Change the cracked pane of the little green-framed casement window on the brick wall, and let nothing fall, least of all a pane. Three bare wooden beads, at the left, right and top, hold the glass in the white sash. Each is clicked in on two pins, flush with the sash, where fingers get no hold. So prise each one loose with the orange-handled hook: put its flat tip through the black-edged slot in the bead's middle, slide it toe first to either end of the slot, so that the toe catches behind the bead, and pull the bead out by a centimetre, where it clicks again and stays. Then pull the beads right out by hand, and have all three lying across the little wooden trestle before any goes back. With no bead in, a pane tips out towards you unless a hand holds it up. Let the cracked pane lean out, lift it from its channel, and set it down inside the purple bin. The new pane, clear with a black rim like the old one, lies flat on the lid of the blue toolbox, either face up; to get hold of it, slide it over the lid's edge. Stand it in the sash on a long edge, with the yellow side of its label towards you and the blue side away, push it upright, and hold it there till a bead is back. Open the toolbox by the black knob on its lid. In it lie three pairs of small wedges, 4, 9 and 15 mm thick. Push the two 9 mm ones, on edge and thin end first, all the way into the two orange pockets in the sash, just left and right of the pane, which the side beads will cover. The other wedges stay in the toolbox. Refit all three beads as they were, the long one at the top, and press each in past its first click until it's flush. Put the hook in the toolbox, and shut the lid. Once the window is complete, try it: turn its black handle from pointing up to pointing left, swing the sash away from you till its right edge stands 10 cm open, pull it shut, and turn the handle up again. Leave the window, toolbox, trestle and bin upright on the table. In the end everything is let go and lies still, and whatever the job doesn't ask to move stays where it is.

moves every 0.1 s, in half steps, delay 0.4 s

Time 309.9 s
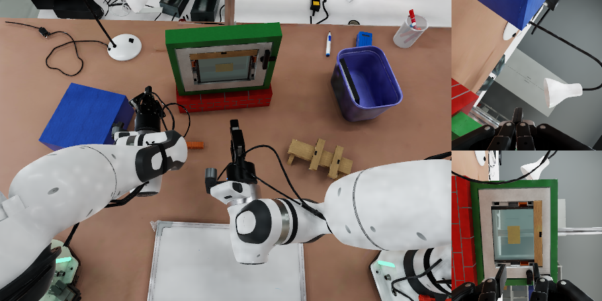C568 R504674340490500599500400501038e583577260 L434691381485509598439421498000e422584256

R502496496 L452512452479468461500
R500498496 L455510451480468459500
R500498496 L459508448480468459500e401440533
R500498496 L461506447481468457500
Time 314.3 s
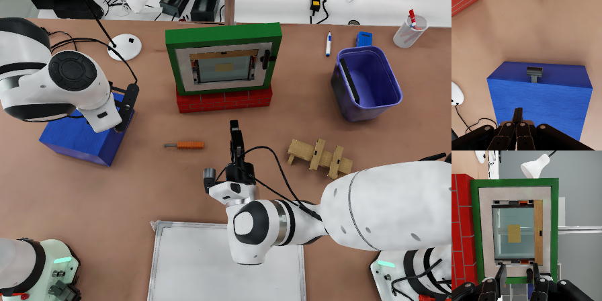C568 R504674339491500600500400500038e582578260 L410678354474591532471525407000e343565265

L501502507
L502502505
L502502505
L502502505
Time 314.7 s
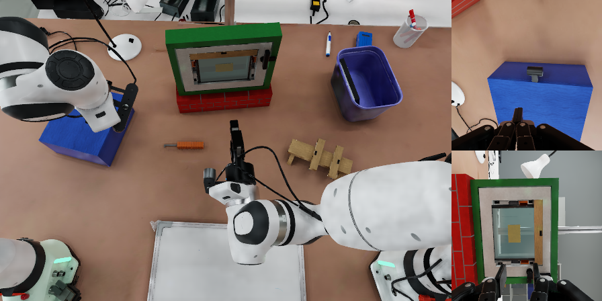C568 R504674339491500600500400500038e582578260 L410678354474591533470525408000e342565265

L502502505
L502502505
L502502505
L503502504
L503502504
L504500504
L504498504
L503498504
hold
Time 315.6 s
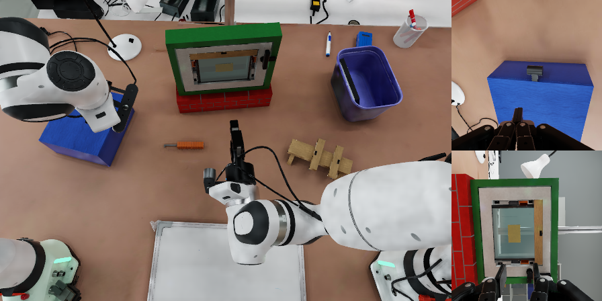C568 R504674339491500600500400500038e582578260 L410678354474591533470524408000e343565265

hold
hold
hold
Le499500497
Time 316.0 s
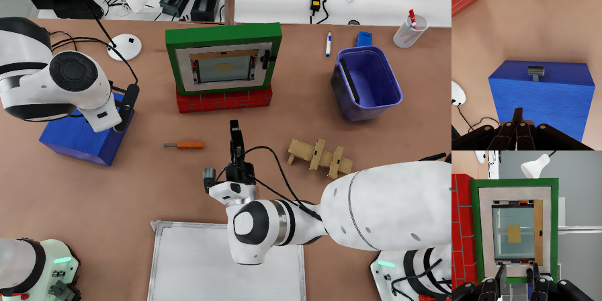C568 R504674339491500600500400500038e582578260 L410678355473590533469525408000e344565266

L499500497496500498500e507496490
L496500494491500496500e517492479
L494502490485500495500e533486470
L491508487480500495500e551482461
L491518487477500493500e566482461
L495530488473500491500e580482470
L498544490472500488500e589486484
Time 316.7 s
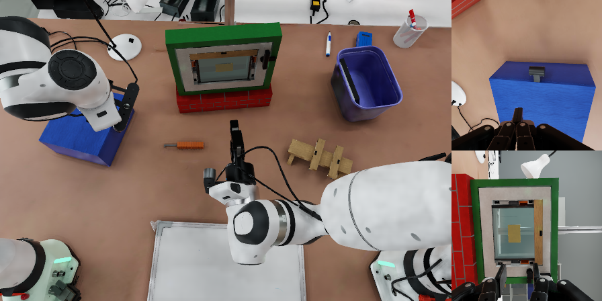C568 R504674339491500600500400500038e582578260 L410678355475592531470523408000e345564264

L500554496471500486500e590490498
L502562501472498484500e588494512
L504564506474498480500e580498524
L506564510478498478500e568502534
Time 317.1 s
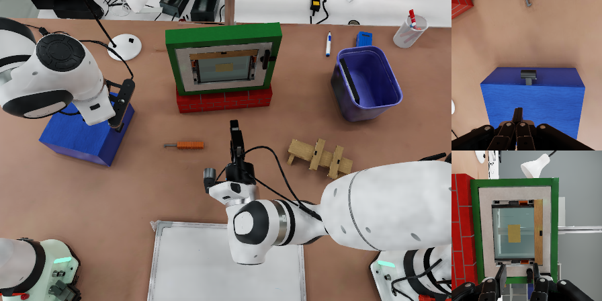C568 R504674339491500600500400500038e582578260 L410680353480596520470514406000e353562259

L507560513482496478500e555506538
L505550512486496479500e539506537
L506540510488496483500e529506532
L505524507491496487500e518504522
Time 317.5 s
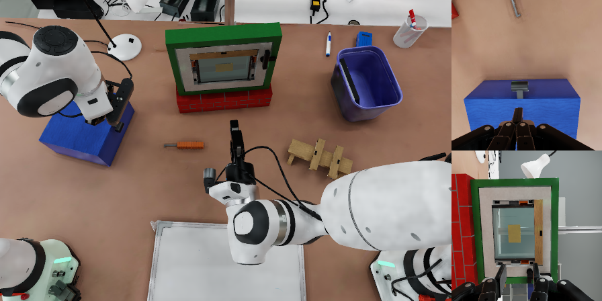C568 R504674339491500600500400500038e582578260 L410689353489599508471504404000e364561261

L507510504494498490500e510502512
L508502502497498492500
L509496500498500495500
L507496499
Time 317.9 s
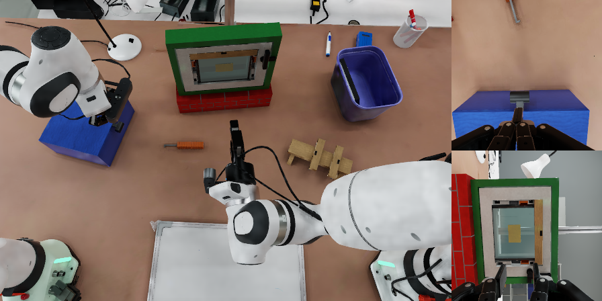C568 R504674339491500600500400500038e582578260 L410696355496600501473500404000e369562265

L505496498
L503498499
hold
hold
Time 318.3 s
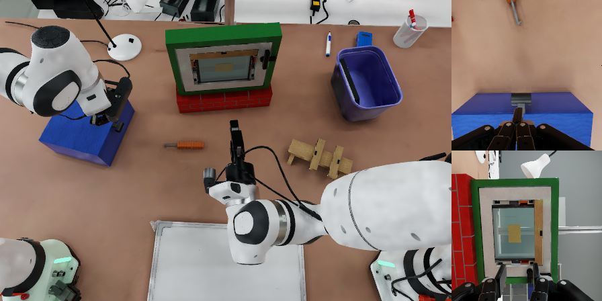C568 R504674339491500600500400500038e582578260 L410697355498600501474500404001e370562266

hold
hold
hold
L501520498500498500540
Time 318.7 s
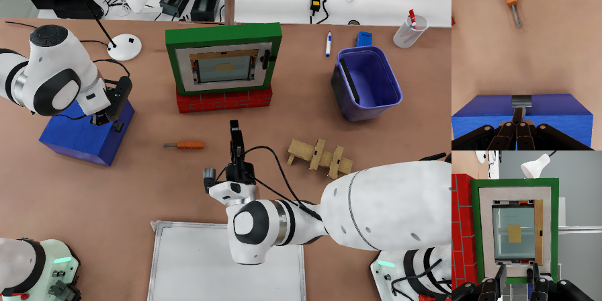C568 R504674339491500600500400500038e582578260 L410697355499600500474500404000e370562266

L501538498500498500540
L501540498500498500540
L499548497500498500535
L499548497500498500523
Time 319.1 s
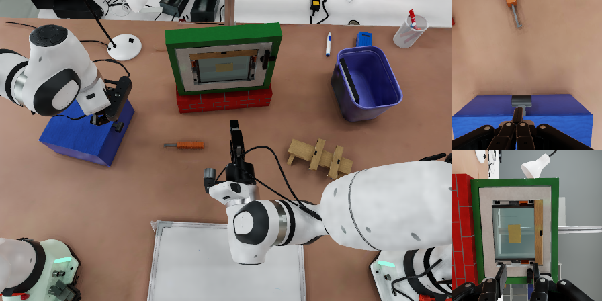C568 R504674339491500600500400500038e582578260 L411697355499600500474500404002e371562267

L499536497500498500511
L497532496
L497528496
L497526496
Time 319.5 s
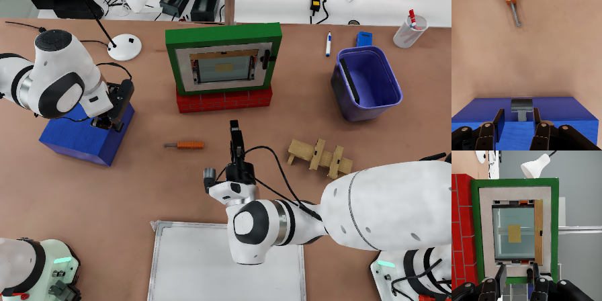C568 R504674339491500600500400500038e582578260 L411702355500600500473500404050e372563270

L497526496
L497528496
L497528496
L496526494
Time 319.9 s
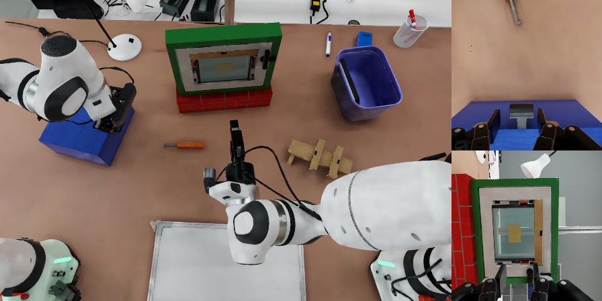C568 R504674339491500600500400500038e582578260 L411706355500600499474499404050e373564273

L496520494
L496514494
L496508496
L496506496
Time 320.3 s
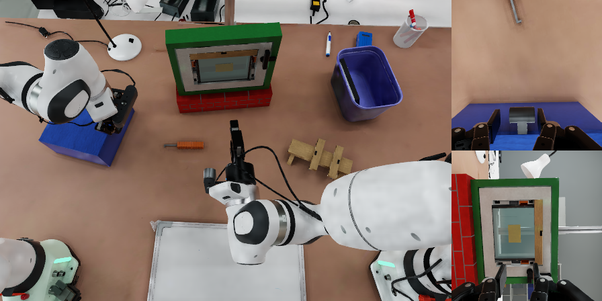C568 R504674339491500600500400500038e582578260 L411709356500600499474499404050e374565275

L496504496
L496504496
hold
hold
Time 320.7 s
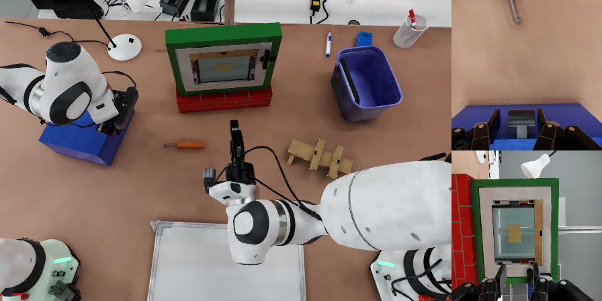C568 R504674339491500600500400500038e582578260 L411710355500600499474499404050e375565276

hold
hold
hold
hold
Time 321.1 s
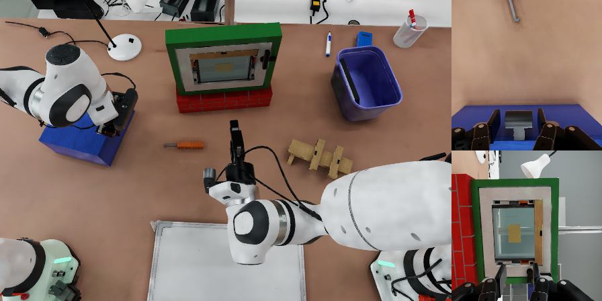C568 R504674339491500600500400500038e582578260 L411711355500600499474499403050e375565276

hold
hold
hold
hold
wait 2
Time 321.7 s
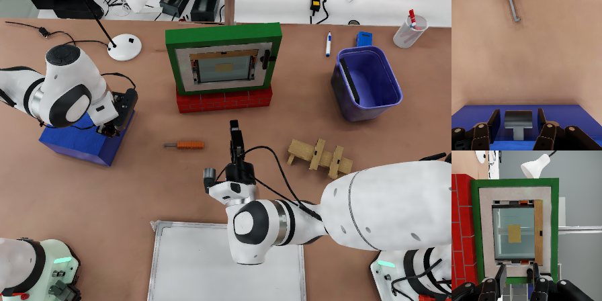C568 R504674339491500600500400500038e582578260 L411711355500600500475500403050e375565276

hold
hold
hold
hold
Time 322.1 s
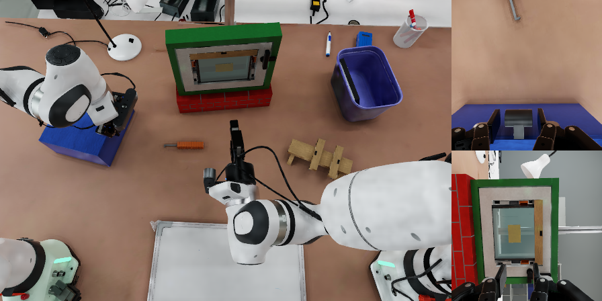C568 R504674339491500600500400500038e582578260 L410711355499600500474500403050e374565276

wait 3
L502496501500500500460
L502496501500500500460
L502496501500500500460
L502496501501500498467
L502498501501500498467
L502498501501500498467
hold
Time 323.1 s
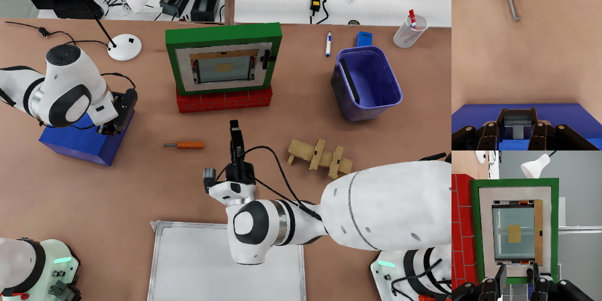C568 R504674339491500600500400500038e582578260 L410711355499600499474499403033e374565276

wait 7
L502472501
L501446503
L494410504
L487382505
L473366509
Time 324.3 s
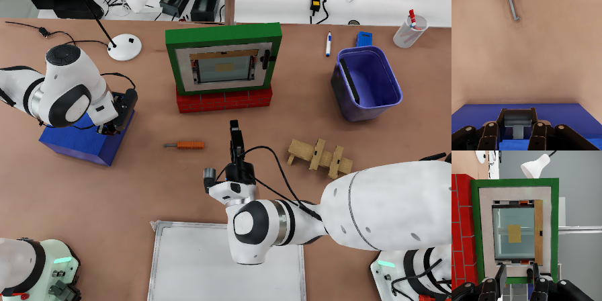C568 R504674339491500600500400500038e582578260 L410711355499600500474500403033e374565275

L462362513
L450368515
L443376516
L432388520
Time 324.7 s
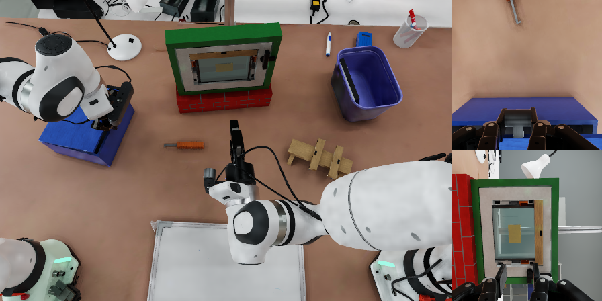C568 R504674339491500600500400500038e582578260 L409698355500600501474500403033e370562267

L425394521
L415402523
L407408525
L399416528
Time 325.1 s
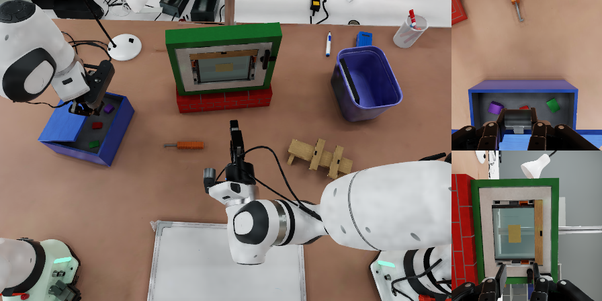C568 R504674339491500600500400500038e582578260 L402679357501600501475502403033e364561255

L392422529
L392436529497500505490
L394448530496500507490
L407460525496502507490
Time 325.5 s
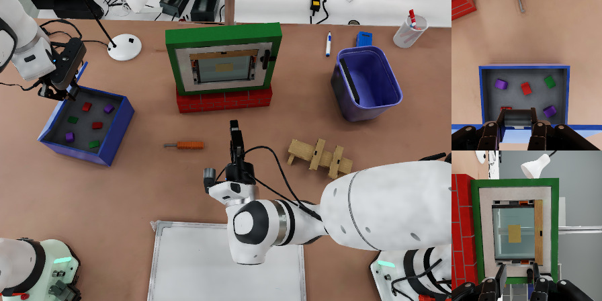C568 R504674339491500600500400500038e582578260 L390665360502600501475502403033e360561248

L404468526496502509490
L399474528497502510490
L404478526496502509490
L402484527495502511490
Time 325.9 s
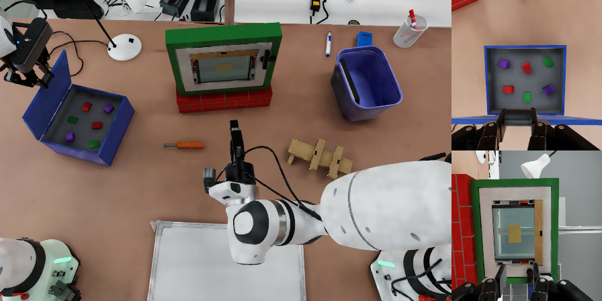C568 R504674339491500600500400500038e582578260 L376657364504600502475503403033e358561246

L404490526493502510490
L415494523493500510490
L420498521493500510490
L428500520492500512490
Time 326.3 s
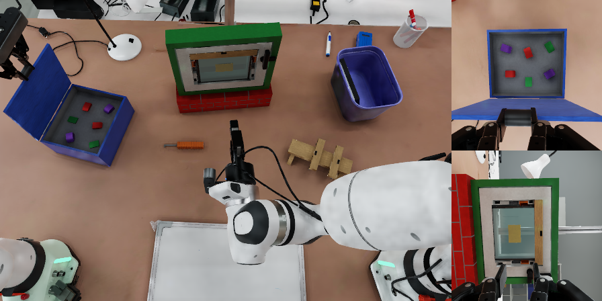C568 R504674339491500600500400500038e582578260 L365653367505600503475504403033e357561247

L433502518492500512490
L443502516492500512490
L445504515493500510490
L448504514491500509490
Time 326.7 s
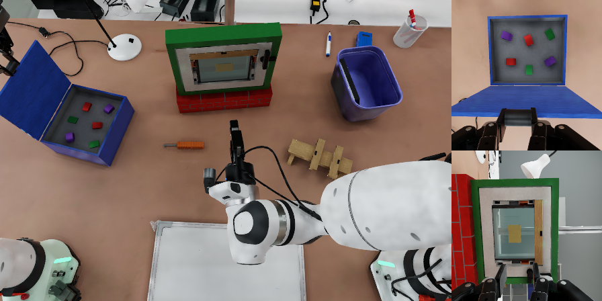C568 R504674339491500600500400500038e582578260 L357653369505600504475505403033e357561248

L448504514491500509490
L450504515491500509490
L451504514493500510490
L453504514493500510490
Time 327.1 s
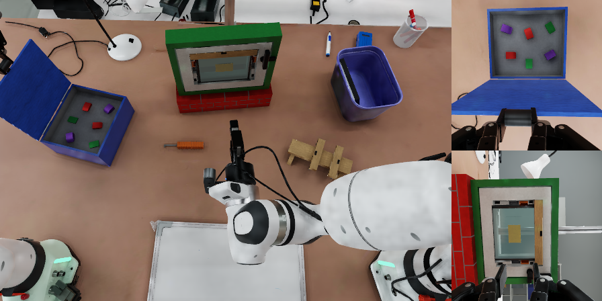C568 R504674339491500600500400500038e582578260 L353653370504600504475505403033e357561250

L456504512493500510490
L461504512491500509490
L463504511491500509490
L466502510491500509490
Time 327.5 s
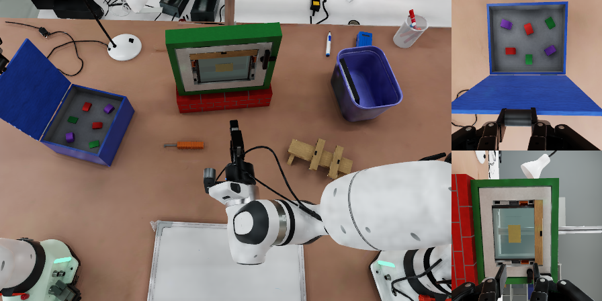C568 R504674339491500600500400500038e582578260 L350653371504600504475505403033e357561251

L469502509491500509490
L471502510491500509490
L473502509493502510490
L481502506494502508490
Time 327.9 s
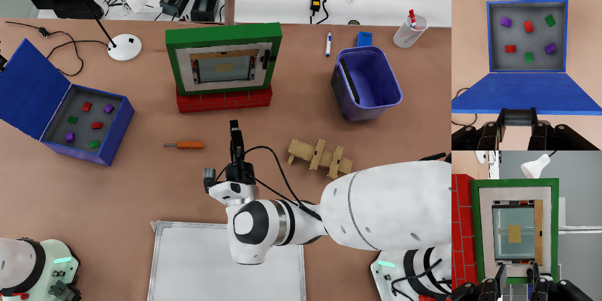C568 R504674339491500600500400500038e582578260 L349653371504600504475505403033e357561251

L491500504495502506490
hold
hold
hold
